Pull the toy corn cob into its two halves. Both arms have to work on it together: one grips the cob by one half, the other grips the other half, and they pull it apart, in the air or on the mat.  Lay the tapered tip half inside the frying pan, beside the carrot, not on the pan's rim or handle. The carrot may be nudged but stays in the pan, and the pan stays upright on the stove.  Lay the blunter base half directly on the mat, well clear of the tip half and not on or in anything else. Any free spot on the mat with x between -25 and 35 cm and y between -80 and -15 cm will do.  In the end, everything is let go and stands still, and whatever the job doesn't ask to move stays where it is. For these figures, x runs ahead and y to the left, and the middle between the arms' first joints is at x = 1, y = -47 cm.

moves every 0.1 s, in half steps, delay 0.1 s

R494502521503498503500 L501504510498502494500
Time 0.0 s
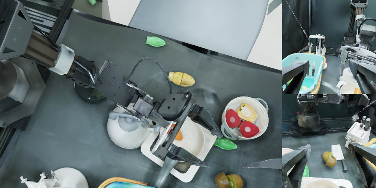C571 R543650270585509448448490415067 L547633252401497513486506401068

R486504544506498506500 L502506520495504489500
R478502580511496509500 L502506541492510481500
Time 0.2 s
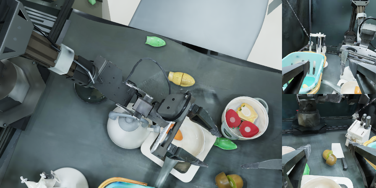C571 R542652272584512448448490415067 L547635252401500513487505401068

R475496604514492510500 L502502556491516478500
R469504618517490514500 L503500564490518474500
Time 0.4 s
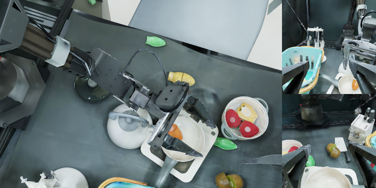C571 R540653279584517449450491414067 L548637255402508516485504401068

R466508623519488515500 L501500566487518472500
R464518622520488517500 L502500568489520472500
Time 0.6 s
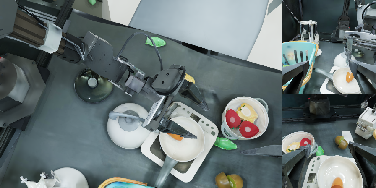C571 R538655289585524453453493412067 L548638260404518520480502402068

R464522622520488519500 L502502568489520470500
R463534620519488521500 L503500564489518470500
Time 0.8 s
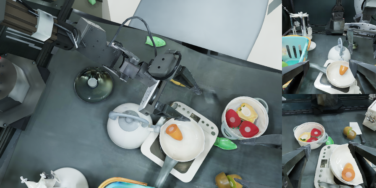C571 R534657299585532457457495410067 L549640266407528525474500403068

R465540617519488521500 L504500568488518468500
R467546606517490520500 L502500568486520469500
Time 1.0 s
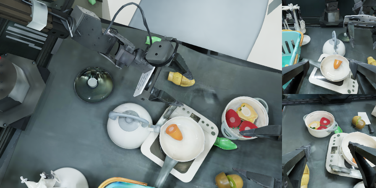C571 R531661310584540462460497408067 L549641271412539528469499405068

R470550595515492521500 L503502570486520467500
R476550574510494520500 L504500570485518465500
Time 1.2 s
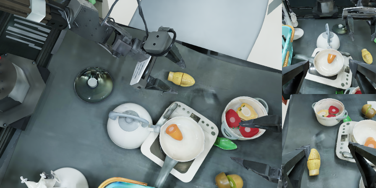C571 R528665319582547467463499407067 L550643276419549530464499407068

R483550560508496519500 L504500570485518465500
R491536538503498511500 L502498562486516469500
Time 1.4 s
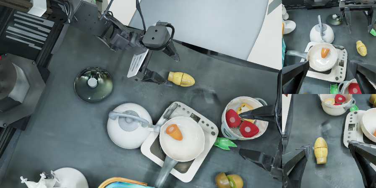C571 R526670325579553469464499407067 L551645282427560532459498409068

R500522527502498508500 L502494556487516472500
R505506515 L501490544491512478500
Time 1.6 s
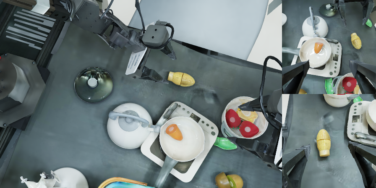C571 R524674327577556470464499407067 L551647286435570532455499411068

R507498510 L500486535493508485500
R509494508 L499484523498504494500
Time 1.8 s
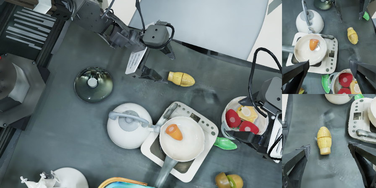C571 R524675328576557470464499407067 L551647289442576531452499412068

R509494508 L496482516
R508494506 L495482510
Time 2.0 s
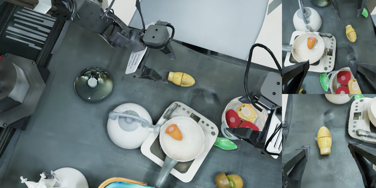C571 R524675328576558470464499407067 L552648290445577530451499413068

R509492508 L495482510
R507494508 L495480510
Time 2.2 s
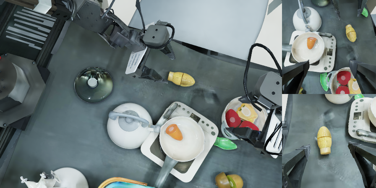C571 R524675328576558470464499407067 L552648290445578530451499413068

R508494506 L497480509
R508494506 L497478509
R507494508 L497480509
R509492508 L495478510
R508494506 L497480509
R508494506 L496482507
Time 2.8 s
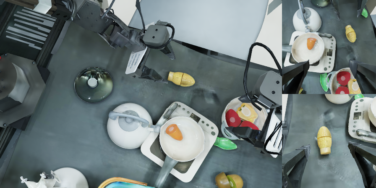C571 R524675328576558470464499407067 L552647291445577530451499413068

R508494506 L498486507
R507494508 L498486507
R509492508 L498486507
R506494506 L498486507
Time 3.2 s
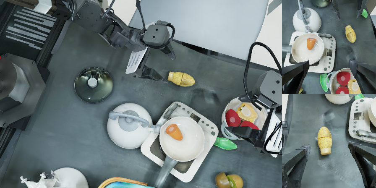C571 R524675328576557470464499407067 L551647291445577531451499413068

R506496505 L498486507
R506496506 L498486507
R506496506 L498486507
R506496506 L498486507
R504496505 L497484505
R504496505 L498486507
R504496505 L498486507
R504496505 L498486507
R504496505 L498484507
R504496505 L498486507
R504496505 L497486505
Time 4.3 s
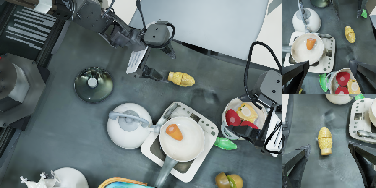C571 R524674328576557470464499407067 L552647291444577531451500413068

R505496503 L497488503
R504496501 L497488503
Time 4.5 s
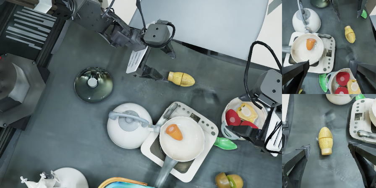C571 R524674329576557471465499406067 L552647291444577531451500413068

R503498503 L497488503
L499490502
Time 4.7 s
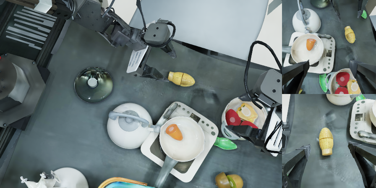C571 R525674329577557471465499406067 L551647291444577531451500413068

L497490503
L497488503
L497490503
L499490502
L499490502
L497488503
L499490502
R516520499503498503491 L499490502501502502493
R535540498509494508491 L497490503501502502493
R538558493510492512495 L497488503501500502495
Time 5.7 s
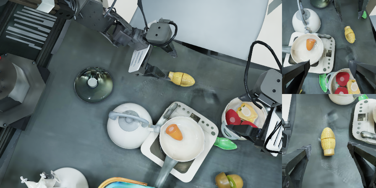C571 R526676330577558473467499406062 L552647291445577531451500413064

R533566484508492514500 L497490503
R519556488503496510500 L499492502
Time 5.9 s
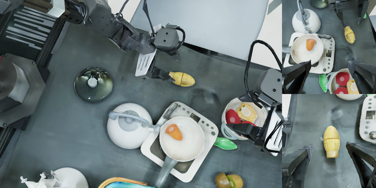C571 R530682330575562477470501405060 L551646291444577531451499413062

R510542491500500506500 L499492502
R504526493 L494494508
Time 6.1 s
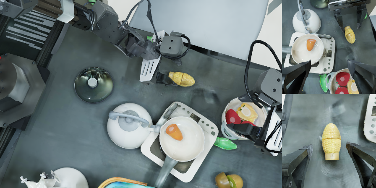C571 R531687330573565478471500404060 L551646291444577531451499413062

R502516493498502501500 L490494514
R503506495498502501460 L481496527499502498500
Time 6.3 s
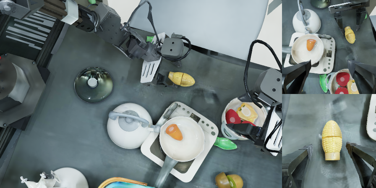C571 R531689330572566478472500404060 L551646292444577531451499413062

R503500495498502501460 L473498535
R502500493500502500460 L467502543498504494500
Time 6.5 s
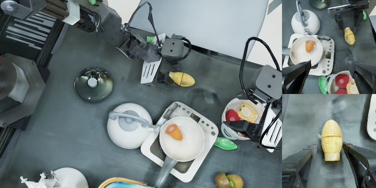C571 R531690329572566478471499404040 L549647294445578531451499413062

R500500494499502498468 L463504549498502494500
R500498494499502498469 L457508553496502493500
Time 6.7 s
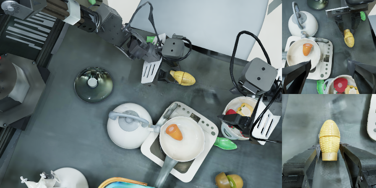C571 R532690329572566478472499404032 L546648297447579530450500413062

R498500494502502499469 L456510553496502495500
R498488494503502497469 L456514553496500493500
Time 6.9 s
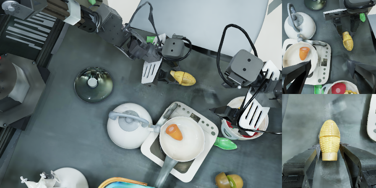C571 R532690329572565477471498404032 L543649301449581529450500413062

R498474494503504495490 L455518551496498493500
R494448487497508482490 L459522544496498493500
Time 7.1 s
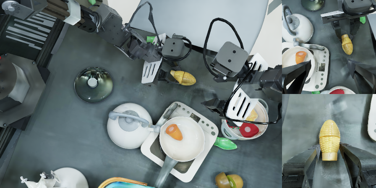C571 R532690329573565478471499404032 L539652306452583528450500413062

R491422484491514471490 L464524538496498495500
R478408475488516462490 L468518526497498497500
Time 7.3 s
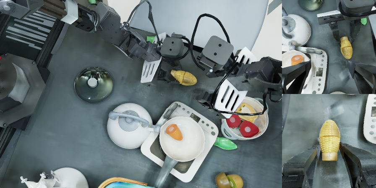C571 R532685328575561475468500405032 L535655309454585526451500413062

R466404464486520460490 L477514520498498499500
R461422455485518465490 L486504515
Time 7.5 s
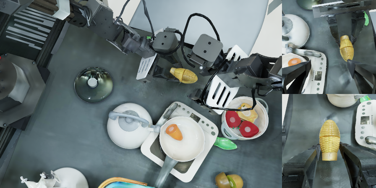C571 R531678326580551469464500407032 L533657311455586525451500413062

R461444453485516471490 L490500509500498500500
R468466462490512480490 L494492508
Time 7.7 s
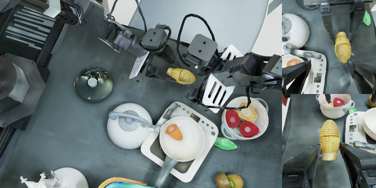C571 R528672323583541462459500409032 L532659312456587524452499412062

R473478475492508488490 L495488506
R483488486496504493490 L497488505
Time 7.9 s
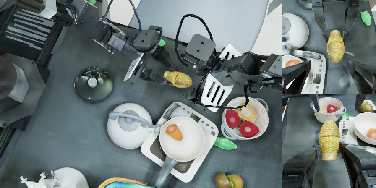C571 R526669320584536458456499410032 L532660312456587523452499412062

R489492493 L497488505
R493494496 L499486502
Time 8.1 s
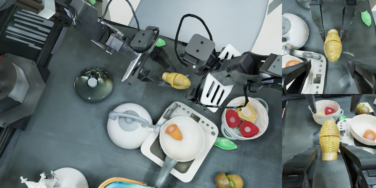C571 R525669319584534457455499411032 L532660312456587523452499412062

R493496496 L499486502
R491496497 L499486502
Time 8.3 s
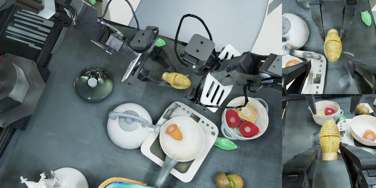C571 R525669319584533457455499411032 L532660312456587523453499412062

R493496498 L499486502
R496496499 L499486502
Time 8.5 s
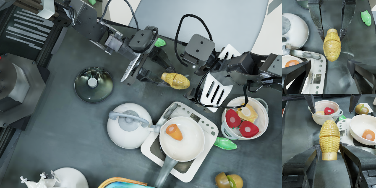C571 R524669319584533457455499411032 L532660312456587523453499412062

R498496499 L499486502
R495498497 L499486502
R495498497 L499486502
R495498497 L499488502
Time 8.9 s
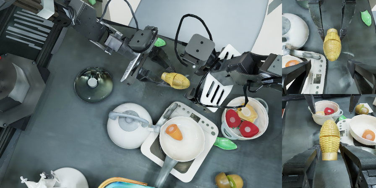C571 R524668319584533457455499411032 L531660312456587523452499412062

R495498497 L499490502
R497496497 L499490502
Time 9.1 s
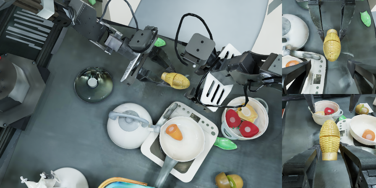C571 R524668319584533457455499411032 L531659312456587523452499412062

R496496499 L499490502
R496496499 L501492502
R496496499 L500494500
R497496497 L500490500
R497496497 L500494500
L500494500
L500492500
R497498497 L500492500
L500492500
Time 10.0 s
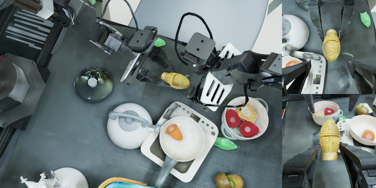C571 R524668319584533457455499411032 L531659312456586523452499412062

L500492500
L500492500
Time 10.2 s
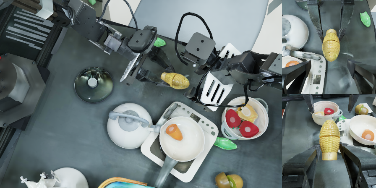C571 R524668319584533457455499411032 L531659312456586524452499412062

L500494500
hold
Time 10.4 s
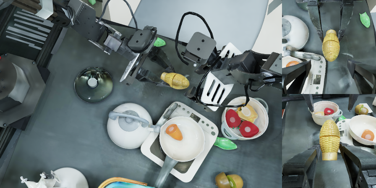C571 R524668319584533457455499411032 L531658312455586524452499412062

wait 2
R500500500 L492518507500502500500
R501502502 L481536514
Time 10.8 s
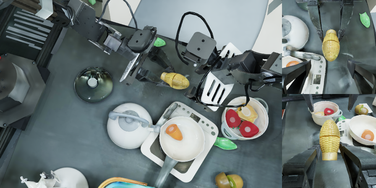C571 R524668319584533457455499411032 L531658313455586524452500412062

L478550517499504498500
L477552515
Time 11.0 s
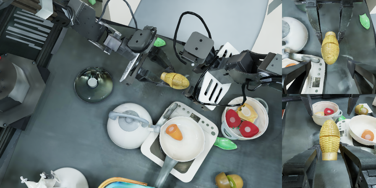C571 R524668318584533457455499411032 L530660314455586525452500412062

L482542510498504499493
L485534507498502499493
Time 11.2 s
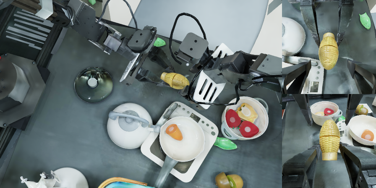C571 R524668318584533457455499411032 L528664315455586525451500413061

L490522503498502499478
L494518500498500499481
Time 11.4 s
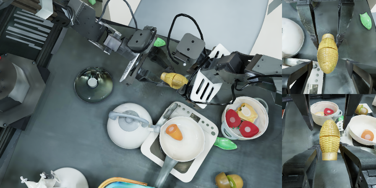C571 R524668318584533457455499411032 L528665316456586525451500413052

L495514497498500499475
L497514497499500498484
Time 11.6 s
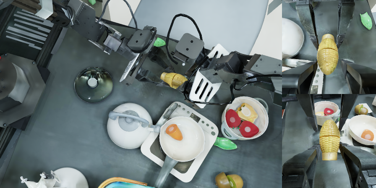C571 R524668319584533457455499411032 L527666316455586525450499413037

L497512497499500498466
L499514496499500498469
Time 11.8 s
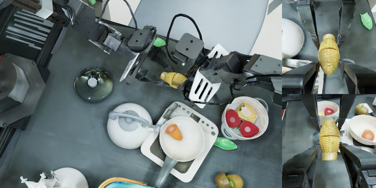C571 R524668319584533457455499411032 L527666316455586525450499413031

L498514499499500498469
L497514497499500498470
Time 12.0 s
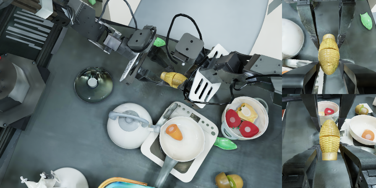C571 R524668319584533457455499411032 L527666316455586525450500413031

R498502501 L501512496
R496504499 L506510492
R492506502 L515504489
R487508504 L524500482
R481512508 L531496478
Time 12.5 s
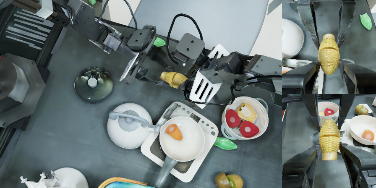C571 R524668319584532457454500411032 L528665316455586526450500413031

R480516510 L535494479
R485512507 L527498486
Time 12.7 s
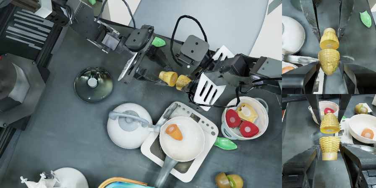C571 R522668320584532457454500411032 L530664314455586525450500413031

R490510503 L516506491
R494508502 L509508495
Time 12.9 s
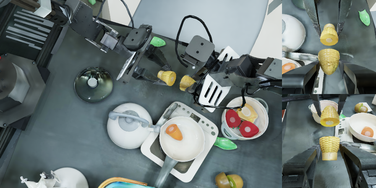C571 R522668320584532457454500411032 L531663314455586526450500413031

R494508502 L507510496
R494508502 L507508496
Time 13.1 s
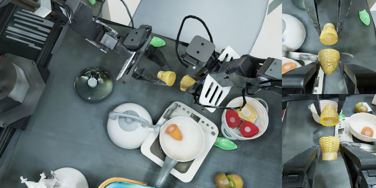C571 R522669320584532457454500411032 L532663313455586525450500413031

R494508502 L509510495
R495506504 L507508496
R494508502 L507510496
R494508502 L507510496
R494506502 L506510494
R494508502 L507510496
R494508502 L505508496
R494508502 L505510494
R494506502 L505508496
R488512510502498506490 L508506477498498501490
R483516520506496506490 L507504454498494501490
R477526528508494512490 L506502425501488504490
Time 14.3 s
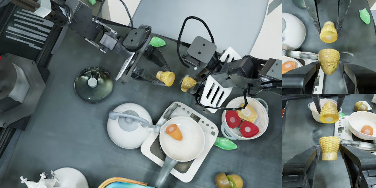C571 R521670320584534457454500411032 L533663312455586525450499413031

R474532531511496515490 L503506399503484503490
R475544528512498517490 L501518379502482506490
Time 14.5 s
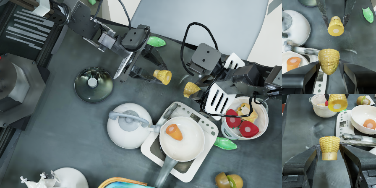C571 R519673323583538459455501410032 L533662307453585525453500412031

R478552525512500519490 L502526376502480506490
R484556515512502519490 L505548392501482502490
